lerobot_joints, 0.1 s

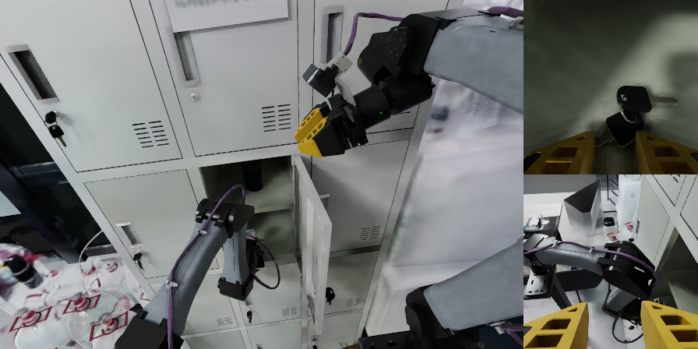R joints 5 74 84 -79 -64 -68, 216 -63 547, 8 91 -41, 100 -8 2, 30. L joints -24 171 62 83 -17 -8, 444 81 14, 90 -9 -43, -10 -100 1, 23. Camera -140 22 727, 83 -2 -56, -9 -99 -10
{"right_j1.pos": 4.9, "right_j2.pos": 73.8, "right_j3.pos": 83.7, "right_j4.pos": -78.8, "right_j5.pos": -63.8, "right_j6.pos": -67.8, "right_grip.pos": 32, "left_j1.pos": -24.4, "left_j2.pos": 171.3, "left_j3.pos": 62.4, "left_j4.pos": 82.6, "left_j5.pos": -16.8, "left_j6.pos": -8.4, "left_grip.pos": 24}

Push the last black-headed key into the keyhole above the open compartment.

{"right_j1.pos": 4.9, "right_j2.pos": 73.8, "right_j3.pos": 83.7, "right_j4.pos": -78.8, "right_j5.pos": -63.8, "right_j6.pos": -67.8, "right_grip.pos": 32, "left_j1.pos": -29.8, "left_j2.pos": 170.1, "left_j3.pos": 65.2, "left_j4.pos": 74.3, "left_j5.pos": -30.4, "left_j6.pos": -17.6, "left_grip.pos": 24}
